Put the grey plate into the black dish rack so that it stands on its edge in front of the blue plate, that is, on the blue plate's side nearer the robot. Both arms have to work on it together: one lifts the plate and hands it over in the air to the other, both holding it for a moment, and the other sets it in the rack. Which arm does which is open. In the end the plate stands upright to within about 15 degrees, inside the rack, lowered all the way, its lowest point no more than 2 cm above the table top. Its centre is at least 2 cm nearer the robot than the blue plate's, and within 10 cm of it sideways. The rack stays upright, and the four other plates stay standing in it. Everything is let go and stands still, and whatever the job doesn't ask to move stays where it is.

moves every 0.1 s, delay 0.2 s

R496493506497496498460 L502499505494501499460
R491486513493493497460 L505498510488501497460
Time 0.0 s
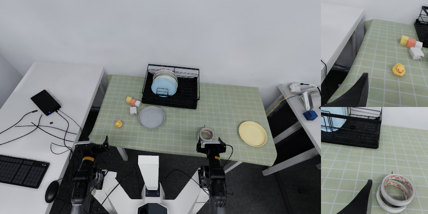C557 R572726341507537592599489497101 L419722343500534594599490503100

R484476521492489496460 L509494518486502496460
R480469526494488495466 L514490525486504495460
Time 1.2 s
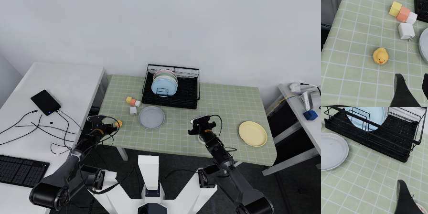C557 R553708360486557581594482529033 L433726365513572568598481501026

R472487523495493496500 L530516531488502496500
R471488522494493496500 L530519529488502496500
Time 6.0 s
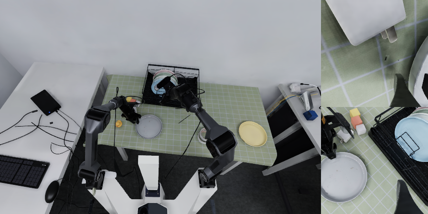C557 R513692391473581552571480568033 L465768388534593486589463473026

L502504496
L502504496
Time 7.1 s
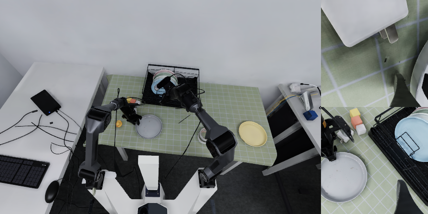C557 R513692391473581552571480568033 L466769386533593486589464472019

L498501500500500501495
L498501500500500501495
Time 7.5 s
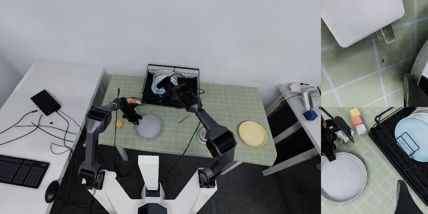C557 R513692391473581552571480568033 L466769386534593486589463472006

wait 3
L500486501502501500495
L501471502504501500495
L503453505511501499495
L504440509516501498495
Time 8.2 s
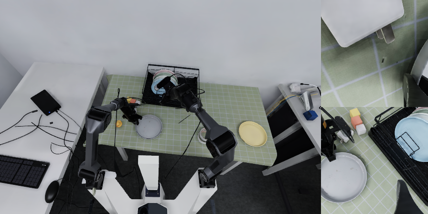C557 R513692391473581552571480568033 L466768387534593486589464472005

L507438511520500496496
L509440514522500495496
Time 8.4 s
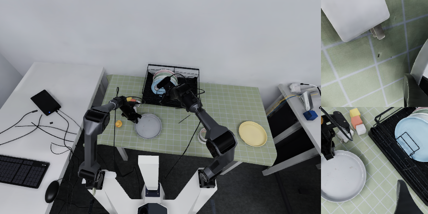C557 R513692391473581552571480568033 L466762387533594491588466468005

L509445515523500495496
L510447515524500495496
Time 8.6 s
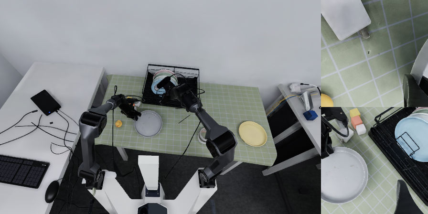C557 R513692391473581552571480568033 L466753389534594500587468463005

L510449515524499494496
L510449515524499493496
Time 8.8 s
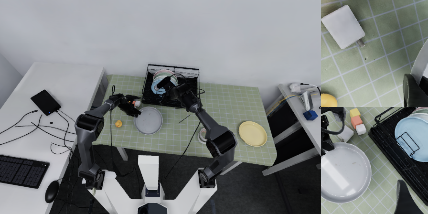C557 R513692391473581552571480568033 L467746391535593511586472458005

L510449516524499493496
L511448516525499493496
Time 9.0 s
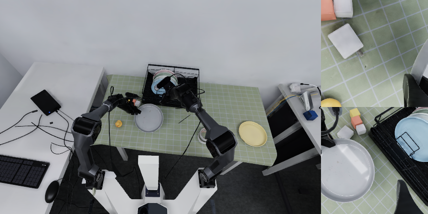C557 R513692391473581552571480568033 L468740393537590522585477453005

L511449515525499492496
L510449515524499492496
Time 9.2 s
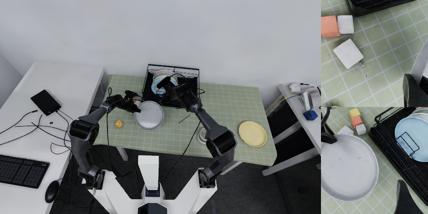C557 R513692391473581552571480568033 L469734395539586532584481449005

L509451515522499492496
L508453514521498493496
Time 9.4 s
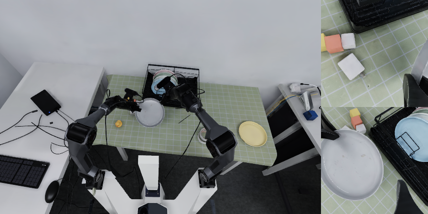C557 R513692391473581552571480568033 L470728397541581542582486445005

L506463510514497493496
L504473506508497494496
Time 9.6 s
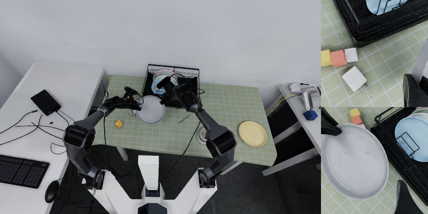C557 R513692391473581552571480568033 L472722399543575550581491442005

L503480504504497494496
L502483503503497495496
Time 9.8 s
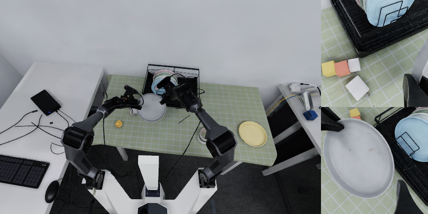C557 R513692391473581552571480568033 L472719400545571555581495441005

L502483503503496495496
L502482504503496495496
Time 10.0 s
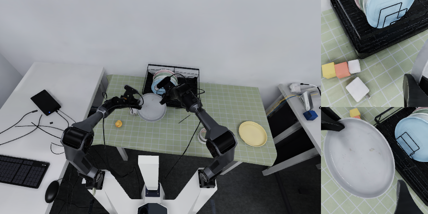C557 R513692391473581552571480568033 L473719400545571555580495441005

L502485503502497495496
L502490502501498497496
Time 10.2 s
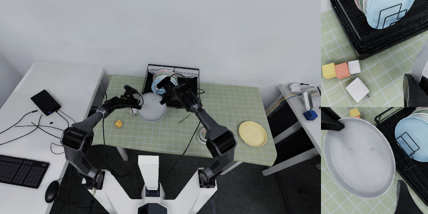C557 R513692391473581552571480568033 L473718400545570556581495441005

L501493502
L501495502
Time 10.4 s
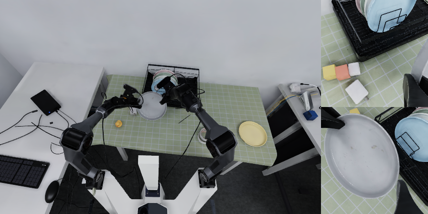C557 R513692391473581552571480568033 L473716400546568557582493443005

L500497502
hold
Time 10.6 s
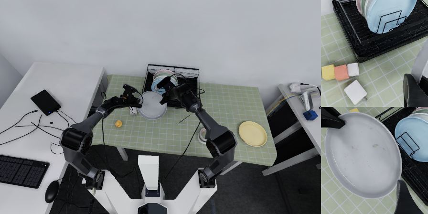C557 R513692391473581552571480568033 L473715401546568557582492444005

hold
hold
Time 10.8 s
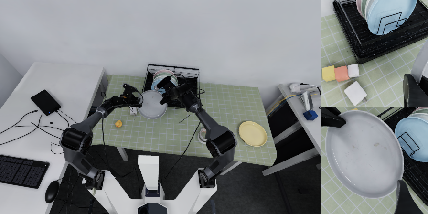C557 R513692391473581552571480568033 L473715401546567558582492444005

hold
R498512508501499500500
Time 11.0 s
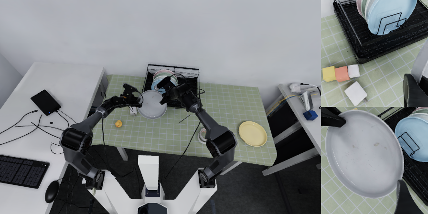C557 R513692391473581552571480568033 L473714401546567558582492444005

R495522513502498501500
R495523514
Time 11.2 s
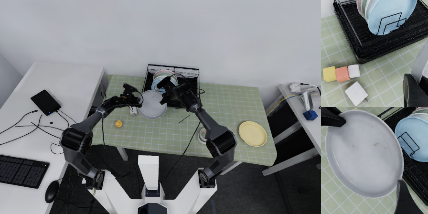C557 R513693391473581552571480568033 L473714401546567558582493444005

R494522513
R494519512502499501500
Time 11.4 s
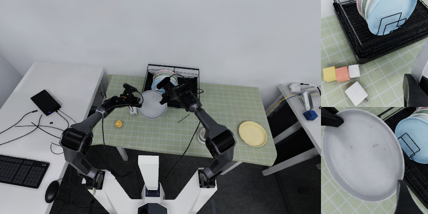C557 R512696394472580553570480568033 L473714401546567558582493444005

R494517511
R495515509
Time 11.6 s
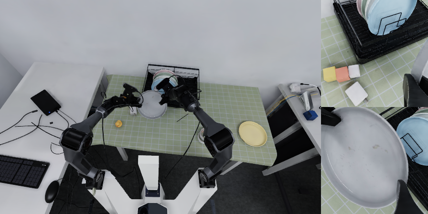C557 R512699396472580553570480568033 L473714401546567558582493443005

R496512507
R497510506
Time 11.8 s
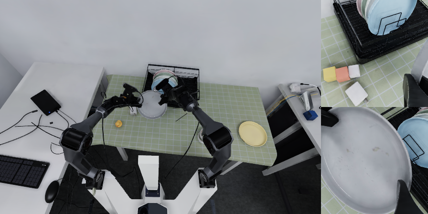C557 R511702397471580553570479569033 L473714401546567558582493443005

R497509505
R497509505
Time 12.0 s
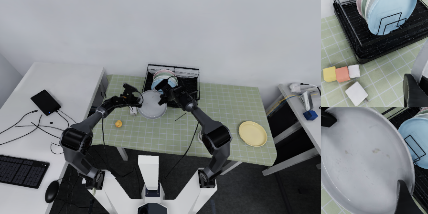C557 R510704398471579553570479569033 L473714401546567558582493443005

R497509505
R497509504500499500500
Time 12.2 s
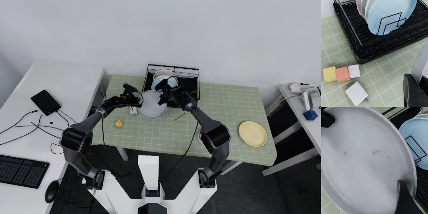C557 R510705399471579553570479569033 L473714401546567558582493443005

R498506503
R499503502
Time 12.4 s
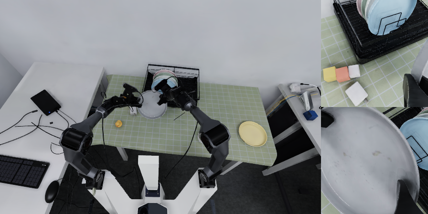C557 R509706400471580553570479569033 L473714401546567558582493443005

hold
hold
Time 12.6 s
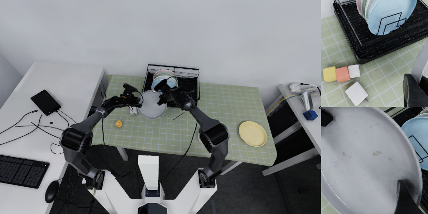C557 R509707400471580553569479569033 L473714401546567558582493443005

hold
R499500501501500501467
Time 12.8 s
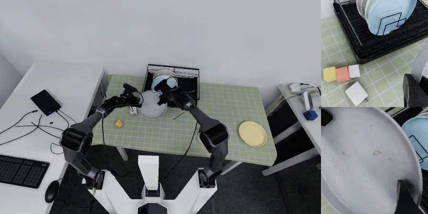C557 R509707400471580553569479569033 L473714401546567558582493443005

R499501500501500500467
R500501500501500500483
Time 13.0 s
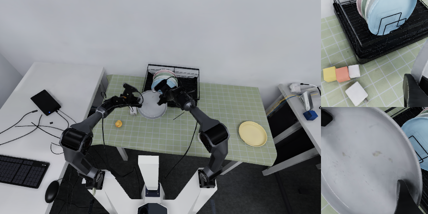C557 R509707401471580553569479569026 L473714401546567558582493443005

R503501501500500500495
R502500501500501500495
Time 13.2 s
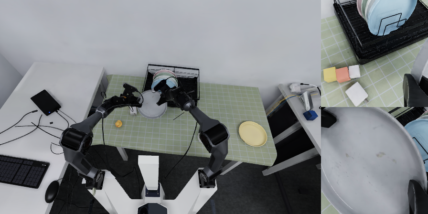C557 R508707400470579553569480570007 L473714401546567558582493443005

R502500501500501500495
R502500501
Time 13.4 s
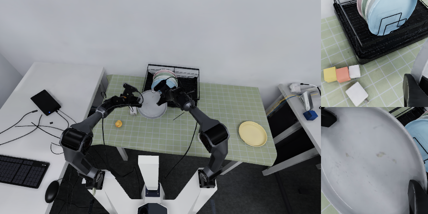C557 R508707400470579553568479570006 L473714401546567558582493443005

R502500501
R502500501
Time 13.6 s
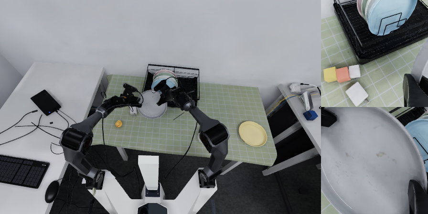C557 R508707400470579553568479570006 L473714401546567558582493443005

R502500501
R502500501
R502500501
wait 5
L500500499500500499531
L501500499500500499531
L500501499500500500521
R492497496501496499495 L500503500
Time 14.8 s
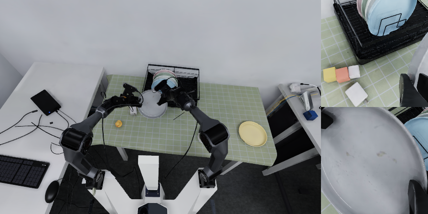C557 R510708401471580553571480568006 L473714401546567558582492444023

R490496495501496500495 L499504500
R492496496501496500495 L499504500
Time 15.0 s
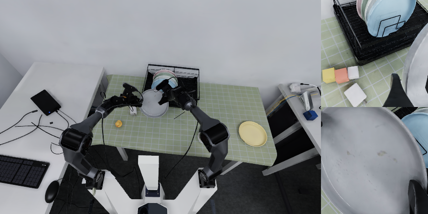C557 R511709402472580553572480567006 L473713401547566558582492444034

R494496497501497500495 L499503500
R497496499 L495498495
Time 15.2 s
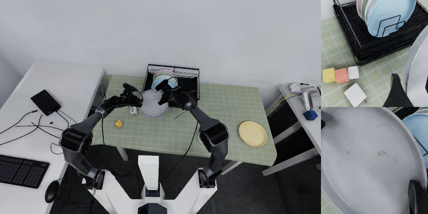C557 R510709401472580553571480568006 L473713401547566558582492444034

R498496499 L491492491
R499497500 L485486486
